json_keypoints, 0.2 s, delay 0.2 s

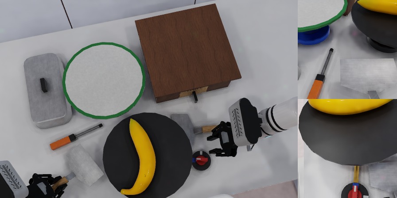R 263 -185 76, 5 53 -85, 99 -16 -4, 29. L 266 217 74, 24 -60 -76, -90 -43 6, 18. Camera 109 27 1024, 32 -8 -94, -25 -97 0
{"right": {"points": [257.4, -248.3, 178.3, 239.1, -181.3, 77.4, 287.7, -189.0, 75.5]}, "left": {"points": [237.8, 289.3, 165.5, 249.3, 209.2, 74.9, 283.4, 225.7, 72.6]}}

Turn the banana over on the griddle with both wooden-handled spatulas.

{"right": {"points": [290.0, -293.2, 154.6, 276.8, -214.0, 61.9, 325.8, -222.2, 61.3]}, "left": {"points": [245.9, 295.5, 231.0, 256.9, 225.3, 133.8, 275.7, 232.2, 133.0]}}
